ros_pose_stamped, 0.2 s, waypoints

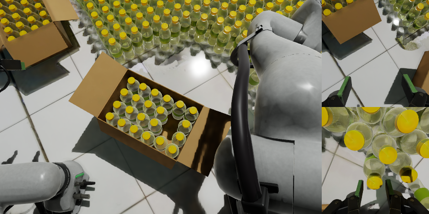R 435 -430 179, -3 0 -100, -44 -90 1, 45. L 343 445 370, 44 -2 -90, 3 -100 4, 90. Camera 57 -47 925, 28 3 -96, 2 -100 -3
right_pose: {position: {x: 0.4349, y: -0.4297, z: 0.1789}, orientation: {x: 0.974, y: -0.228, z: -0.016, w: 0.004}}
right_gripper: {position: 0.0453}
left_pose: {position: {x: 0.3432, y: 0.4454, z: 0.3700}, orientation: {x: 0.974, y: 0.021, z: 0.226, w: 0.015}}
left_gripper: {position: 0.0903}

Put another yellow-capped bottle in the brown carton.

right_pose: {position: {x: 0.4366, y: -0.4316, z: 0.1644}, orientation: {x: 0.973, y: -0.232, z: -0.004, w: 0.000}}
right_gripper: {position: 0.0454}
